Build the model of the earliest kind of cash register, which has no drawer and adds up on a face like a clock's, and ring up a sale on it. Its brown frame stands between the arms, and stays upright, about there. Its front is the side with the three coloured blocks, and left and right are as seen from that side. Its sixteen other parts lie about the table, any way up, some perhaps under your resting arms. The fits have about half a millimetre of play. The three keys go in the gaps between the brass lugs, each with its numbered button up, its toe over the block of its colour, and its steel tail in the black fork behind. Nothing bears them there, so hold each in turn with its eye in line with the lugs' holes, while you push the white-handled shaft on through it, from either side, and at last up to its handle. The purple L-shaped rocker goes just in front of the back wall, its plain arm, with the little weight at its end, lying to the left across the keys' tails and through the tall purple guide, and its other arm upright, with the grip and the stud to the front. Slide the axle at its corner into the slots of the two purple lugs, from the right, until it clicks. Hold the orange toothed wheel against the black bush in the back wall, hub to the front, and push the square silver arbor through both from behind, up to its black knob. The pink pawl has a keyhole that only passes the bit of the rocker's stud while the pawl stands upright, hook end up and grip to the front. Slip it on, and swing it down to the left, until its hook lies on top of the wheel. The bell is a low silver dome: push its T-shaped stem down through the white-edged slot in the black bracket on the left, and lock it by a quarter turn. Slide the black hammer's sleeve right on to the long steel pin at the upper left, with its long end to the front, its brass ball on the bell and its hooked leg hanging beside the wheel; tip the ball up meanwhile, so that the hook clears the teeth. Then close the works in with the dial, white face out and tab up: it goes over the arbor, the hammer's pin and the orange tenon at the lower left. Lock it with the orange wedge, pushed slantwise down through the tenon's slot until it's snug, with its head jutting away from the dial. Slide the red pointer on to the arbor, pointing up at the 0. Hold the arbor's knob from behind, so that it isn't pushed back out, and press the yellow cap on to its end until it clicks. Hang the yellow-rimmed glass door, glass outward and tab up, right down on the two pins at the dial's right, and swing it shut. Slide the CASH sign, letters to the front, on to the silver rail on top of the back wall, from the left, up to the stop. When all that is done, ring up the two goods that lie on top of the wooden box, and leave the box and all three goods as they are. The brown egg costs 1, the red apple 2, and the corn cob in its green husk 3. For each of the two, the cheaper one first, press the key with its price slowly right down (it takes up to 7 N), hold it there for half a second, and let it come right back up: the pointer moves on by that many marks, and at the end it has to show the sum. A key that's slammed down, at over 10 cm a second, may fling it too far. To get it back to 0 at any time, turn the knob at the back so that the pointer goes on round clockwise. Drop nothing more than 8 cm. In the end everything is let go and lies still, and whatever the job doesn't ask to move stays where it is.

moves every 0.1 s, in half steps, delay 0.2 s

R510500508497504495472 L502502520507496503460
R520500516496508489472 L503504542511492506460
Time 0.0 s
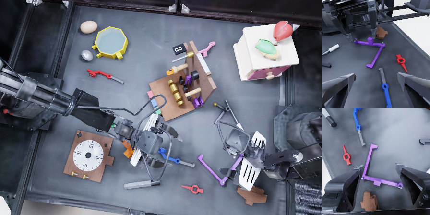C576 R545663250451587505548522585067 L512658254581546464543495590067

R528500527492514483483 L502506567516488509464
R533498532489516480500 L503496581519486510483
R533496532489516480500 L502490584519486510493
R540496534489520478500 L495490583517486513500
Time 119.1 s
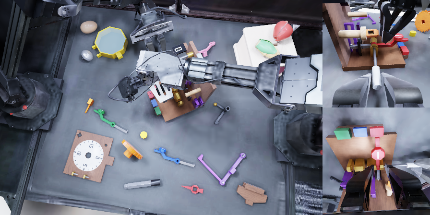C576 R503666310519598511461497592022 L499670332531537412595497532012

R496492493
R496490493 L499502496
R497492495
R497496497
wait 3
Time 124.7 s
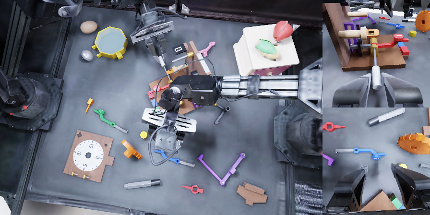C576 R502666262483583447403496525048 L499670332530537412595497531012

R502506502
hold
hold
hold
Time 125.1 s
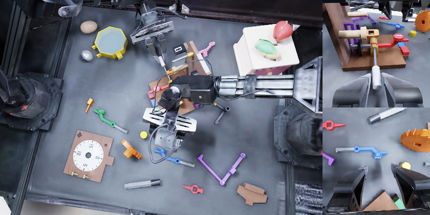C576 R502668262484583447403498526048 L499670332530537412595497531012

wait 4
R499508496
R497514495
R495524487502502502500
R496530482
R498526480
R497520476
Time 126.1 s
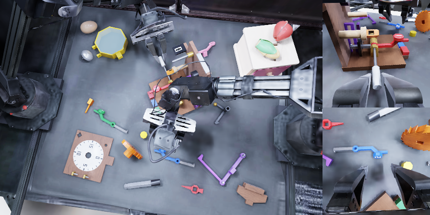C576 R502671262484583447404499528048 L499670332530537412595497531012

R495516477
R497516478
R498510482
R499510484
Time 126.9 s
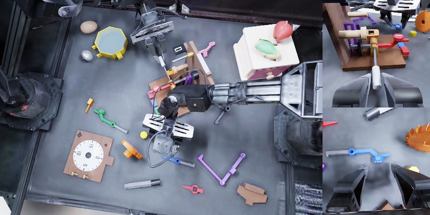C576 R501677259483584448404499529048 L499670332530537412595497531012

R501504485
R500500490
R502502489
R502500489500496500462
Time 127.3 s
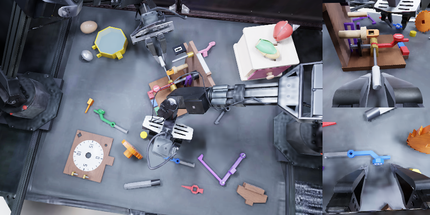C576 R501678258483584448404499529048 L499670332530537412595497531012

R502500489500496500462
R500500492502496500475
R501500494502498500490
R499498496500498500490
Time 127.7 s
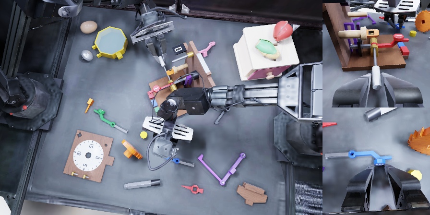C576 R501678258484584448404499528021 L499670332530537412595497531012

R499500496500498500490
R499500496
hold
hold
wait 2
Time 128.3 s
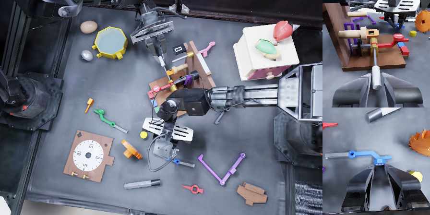C576 R501678257484584448404499527021 L499670332530537412595497531012

R498486502
R498474502
R502454508506500501490
R502432520513500503490
R508422537526498507490
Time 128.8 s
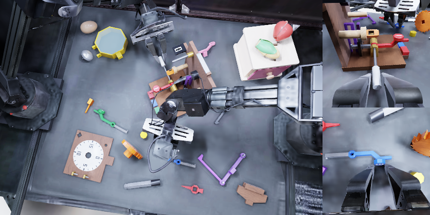C576 R502678257486584448403501526020 L499670332530537412595497531012

R515426552536498506490
R516438556542496505490
R519450549544494505490
R512466536544490507490
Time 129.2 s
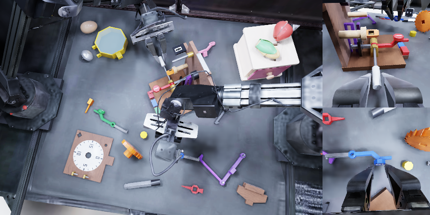C576 R504668263487591462403496524020 L499670332530537412595497531012

R506476525544488507490
R501488516544486505490
R500494510544486505490
R498498509544484505490
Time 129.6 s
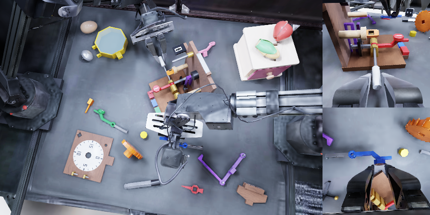C576 R506664268487598486402489515020 L499670332530537412595497531012

R495498507544484507490
R496500509544484505490
R496502509544484505490
R498506509544484503490
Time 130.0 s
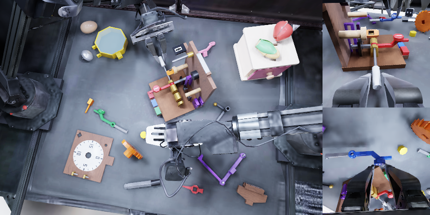C576 R505664269485598511401485502020 L499670332530537412595497531012

R500510508544484503490
R500510510543484501490
R498510511543484501490
R500512510545484500500
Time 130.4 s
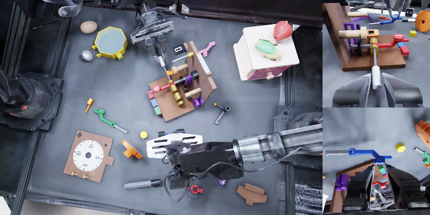C576 R504664269480592534402483488015 L499670332530537412595497531012

R500510508545484500500
R500500500500500500500
R500500500500500500500
R497496507
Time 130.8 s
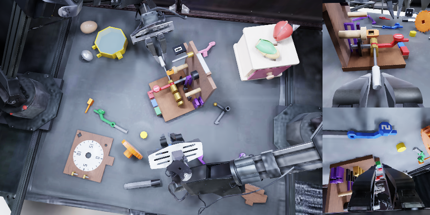C576 R504666268476582551404487476009 L499670332530537412595497531012

R495492513505500503500
R495492507
R497494507
R495494507
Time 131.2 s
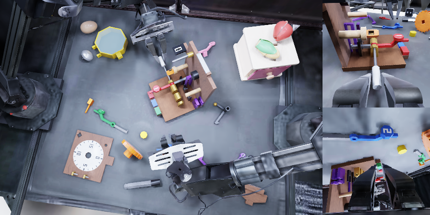C576 R504667268477583551404488476009 L499670332530537412595497531012

R495494505 L500498500500500500516
R497494505 L500498500500500500516
R497496505 L500500500500500500511
R499494504
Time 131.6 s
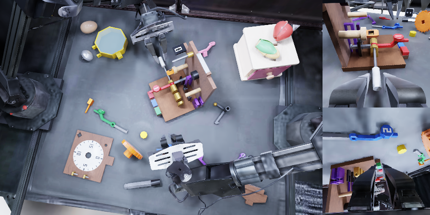C576 R504666268476582551404488476009 L499670332530537412595497531022

R499496504
R499496504
R499496504
hold
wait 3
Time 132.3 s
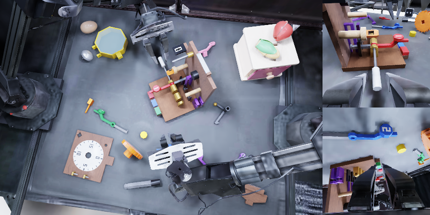C576 R504666269476582551404487476009 L499670332530537412595497531028

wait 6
R501494487505498505540 L496496509
R503488477510498510540 L492490520
R506480454520494516540 L489480527502498500500
R512474434529488520526 L487474534505496503500
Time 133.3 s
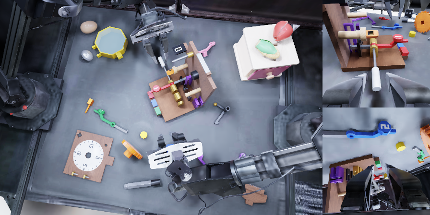C576 R503665269474581553404485477032 L499670332530536412595497531028

R513470426531486522513 L490460502510492508500
R512468432531486522500 L494444471517488511500
R508480453524490515500 L497454460514490509500
R510486459521492512500 L499456447513492512500
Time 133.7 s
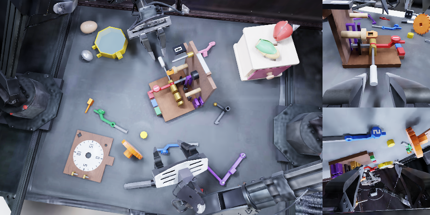C576 R504659259461568562408475470066 L497666334531540414594502535028

R512490461523494511500 L497458439514490515500
R511490455523492513500 L499452437515490513500
R511490446526490515500 L498452433515490513489
R510488445526490515500 L496454433516488515489
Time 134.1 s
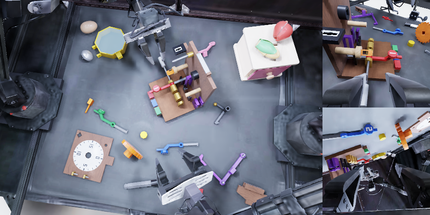C576 R504654253453556568412469464066 L497658325533549419591507541028

R509488449526492515500 L497456439516488515494
R508484451524492515500 L497456439516490515500
R505482448524492517500 L497456437516488515500
R505484448524492517500 L497456439515488513500
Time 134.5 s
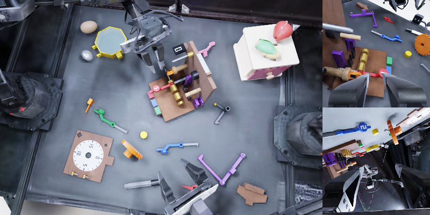C576 R506651245445541573417466456066 L497650314533558426586513549018

R504486452519494514500 L498460435516490517500
R503488458517494511500 L499466431517492523500
R503492467512494510500 L501472436517494521500
R503500477510496506500 L508468435519490520500
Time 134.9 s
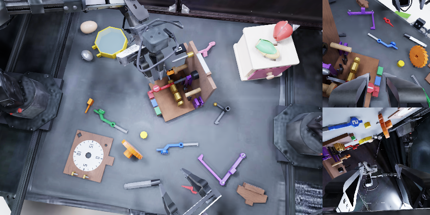C576 R506647239439527575422464450066 L496643303530568433580520556018

R502504481507496503500 L515466435521484520500
R501506487 L515476456517488511500
R501506487 L521482455516486507500
R501506487 L525488456517476511500
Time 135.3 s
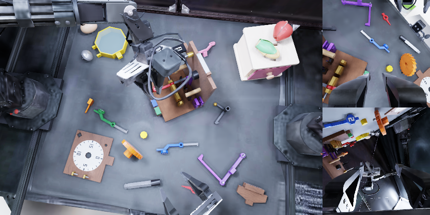C576 R507645237438522575423464447066 L496639290522578442571528564018

R501506487 L534494448517470511500
R502504489 L536504441516470509500
R501502494 L542522448514468507500
L548540455511466506500
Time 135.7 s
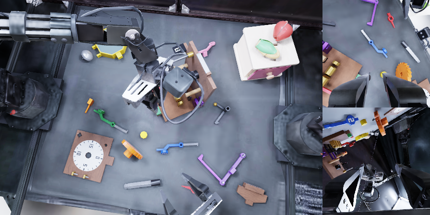C576 R507646236437521575424464446066 L499639281522585452557529577018

L552558464511466506500
L552564466510470506500
L544552478507478505500
L545552480507478505500
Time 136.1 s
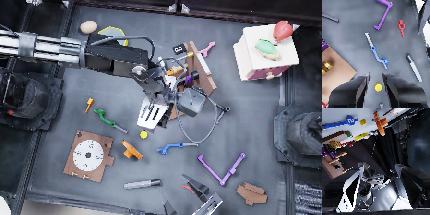C576 R507646235437521575424464446066 L505646273526589462536528589018

L549558481508474507500
L544554484507478505500
L540546479507482503500
L539540483507482503500
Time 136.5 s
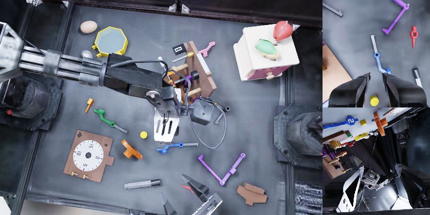C576 R507646235437521575424464446066 L510656269525592469519527594018

L536536486506484501500
L532530489506488501500
L529522492504490499500
L525518493504494499500
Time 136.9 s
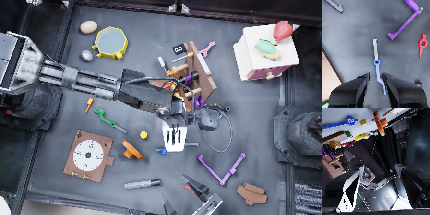C576 R507646235437521575424464446066 L514663266524593474506526596018

L523514493503496497500
L522514497503496497500
L520510496503496497500
L520510496503496497500
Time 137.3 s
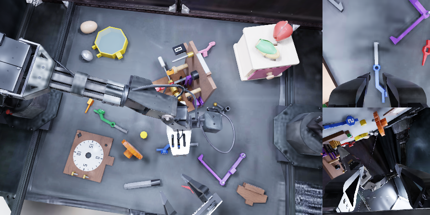C576 R507646235437521575424464446066 L517667264523594476500525597018

L520512496503496497500
L518506496
L516502499
L516498499503500495500
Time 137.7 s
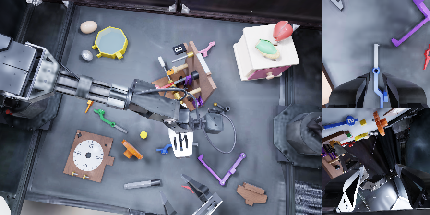C576 R507646235437521575424464446066 L518669264523595477496525597018

L515498501
L513498501503502495500
L512498499503502495500
L510500500
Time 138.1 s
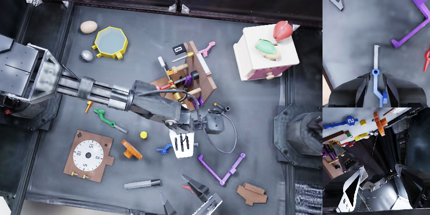C576 R507646235437521575424464446066 L518669263523595478495524597018

L508496498
hold
hold
hold
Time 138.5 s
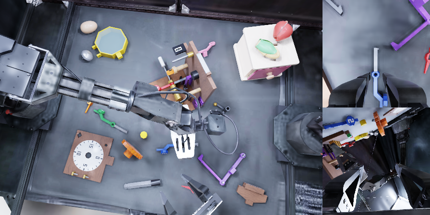C576 R507646235437521575424464446066 L520669263524595478496523597018

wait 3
L502510500
L503520497
L505534495
L507536492
L505534493498502500500
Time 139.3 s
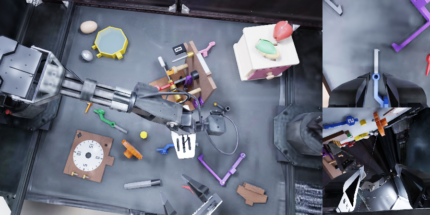C576 R507646235437521575424464446066 L520671263525594479496523597018

L503526495
L505520495
L505516497
L503510497
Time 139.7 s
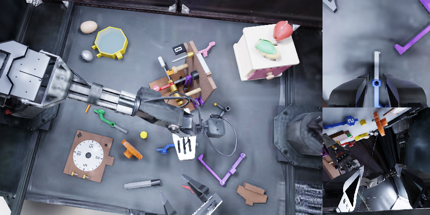C576 R507646235437521575424464446066 L521677262525594478497523597018

L501510496
L503510495
L503514493
L503510497
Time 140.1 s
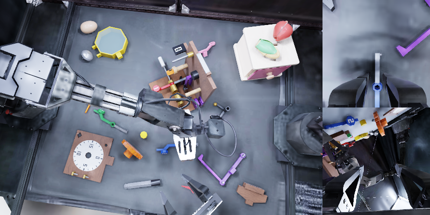C576 R507646235437521575424464446066 L522679262524594478496524597018

L500506498
L498508498
L498508498
L496506499
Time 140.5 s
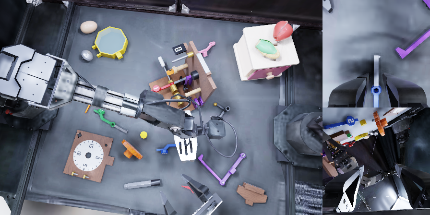C576 R507646235437521575424464446066 L523680261525594478497524597018

L496508499
L496508499
L496508499
L496506501
L496506499
L496506501
L496508499
L498506500
L496506501
L496506501
L496506501500500502481
L496506501500500502481
L496504499500500502493
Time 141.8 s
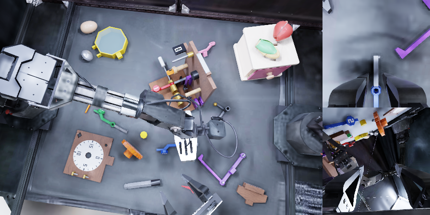C576 R507646235437521575424464446066 L523680261525594478497524597013

L498504500500500502493
L496504499500500502493
L496504501
L496504499
L498504498
L498504498
L498502498
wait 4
L498504498
L498504498
L498504500
hold
L498504498
L498504498
L498504498
hold
R493490495487508507460 L498490498
R485478495477514515460 L498480498
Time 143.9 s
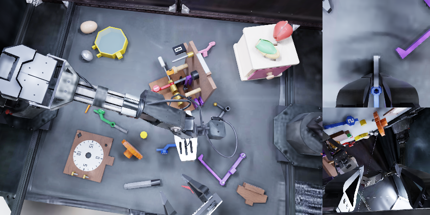C576 R507646235437521575424464446066 L523680261525594478497524597007

R476468495469520519472 L502460500
R473466498468522521491 L506444501
R471466500466524522500 L519444502500500498493
R471466500466522522500 L534442505
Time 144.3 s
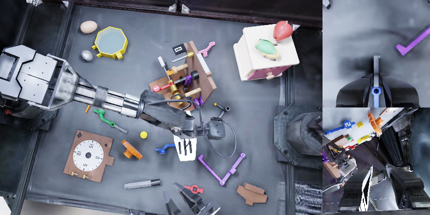C576 R505643233440526576424451457026 L521680261522595478497523597007

R471468500467522519500 L544446513501500496493
R471466500468522521500 L548450522502502500493
R469466499466522522500 L543436540503502497493
R471468498466522522500 L534424552505502495493
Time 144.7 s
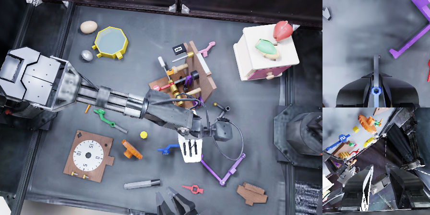C576 R500637232447535577427436478026 L525674261520596478499522597007

R471468498468522521500 L519416561505504493493
R473468498469520519500 L510410565504504491493
R478474501477516515500 L507416552504502489493
R478476501477516515500 L506400554503500485493
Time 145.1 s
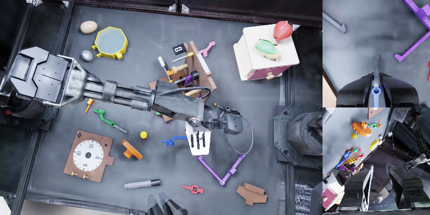C576 R496632230452543576434425501026 L527668267516597480502519598007

R474476504475518518500 L500390555504502483493
R478480505479514515500 L500404547503502485493
R480484512481516514500 L493410551504502489493
R480486519479518517500 L486408556504502489493
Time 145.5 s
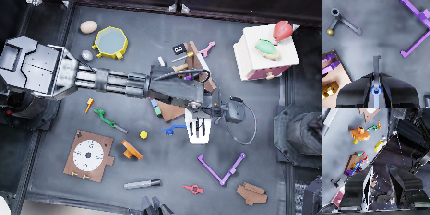C576 R493629229455550574441421517026 L527658274519597482505517598007

R483488516483514514500 L488416548504502489493
R484492522485514514500 L485414552504500489493
R486498528485516514500 L480410558506502489493
R486498530485516514500 L476408558506502489493
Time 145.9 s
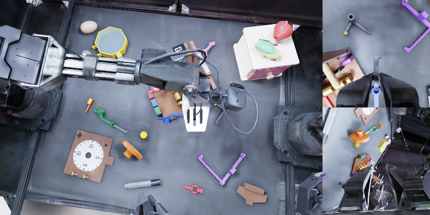C576 R491627231457554573448420530026 L525650281520597484509514599007

R486502540486516511500 L472406559506502489493
R491504543486516511500 L466408561506502489493
R494506546486518511500 L466410559506502489493
R503512561488520511500 L461414556504502489493
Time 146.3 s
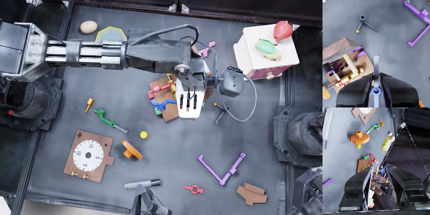C576 R489630235461557572456420540026 L520640288522597486512511599007

R509516572488522513500 L457418554504500489493
R509510561490518510500 L464432543502498489493
R512514563493516508500 L470446531500498490493
R516520566493518508500 L471456525496498493493
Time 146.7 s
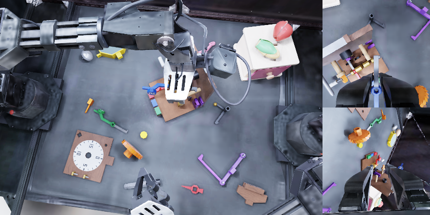C576 R490635244467560573465421549025 L514630296525596488515508599007

R519524570493518508500 L470458523496496491493
R517526576493520508500 L469468519492494490493
R517528576495518505500 L470476513488492490493
R512522567497516505500 L475492499481488490493
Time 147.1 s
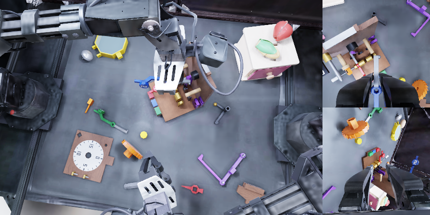C576 R493641254473561574472421555025 L510626299526596487515509598007

R509516553497512505500 L478504493477484491493
R506506538497508507500 L484518481474478491493
R504500528497506507500 L489530476470474492493
R501494516497504505500 L495540466465474491493
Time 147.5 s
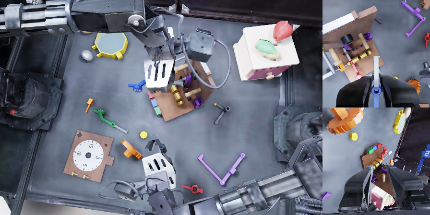C576 R495647264479562576477422558025 L506629297530593478509520598007

R499490513 L500544463465476491493
R500488510 L503526477476482493493
R498488509 L503526477476480493493
R498488509 L504532472472480494493
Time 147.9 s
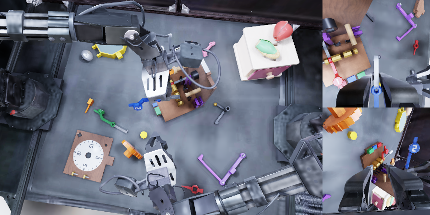C576 R496648265480562576478422559025 L505639290535587465498538593007

R498488509 L503528477476482493493
R500488508 L504526481478484494493
R499492504 L505528485481486496493
L505526487483488498493
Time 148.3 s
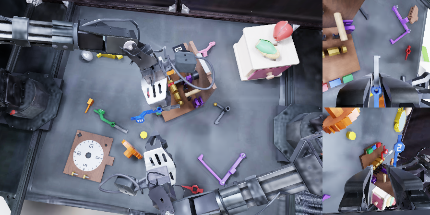C576 R496647266480563575479422559025 L505645284540581457490551586007

L504524489485490497493
L502520489489492498493
L501512496491492498493
L502506491494494499493
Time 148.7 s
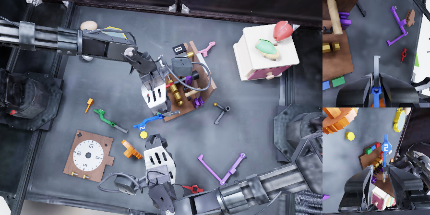C576 R496647266479563575480422560025 L506650281544576452486559580007

L502504489494496501493
L502502489
L501502487495498503493
L501502487495498503493
